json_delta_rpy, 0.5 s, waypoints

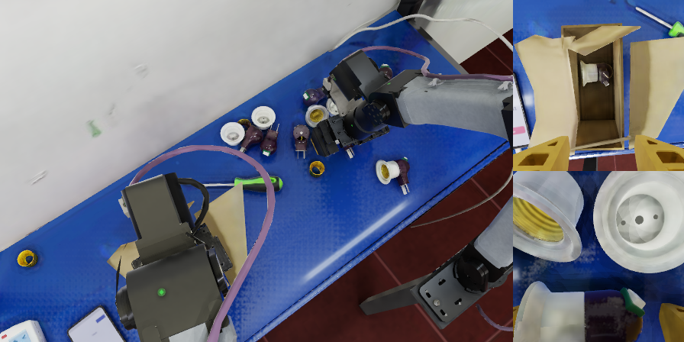R 348 -216 16, 26 3 -96, -17 -98 -8, 82. L 276 169 218, 33 -3 -94, -9 -100 0, 39. Camera 129 149 816, 30 -21 -93, -58 -82 0

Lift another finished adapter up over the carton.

{"right": {"position": {"x": 4.0, "y": 1.0, "z": 3.2}, "rotation": {"roll": -0.1, "pitch": -0.5, "yaw": 0.4}, "grip": 0.23}, "left": {"rotation": {"roll": -0.1, "pitch": 0.0, "yaw": 0.0}, "grip": 0.41}}
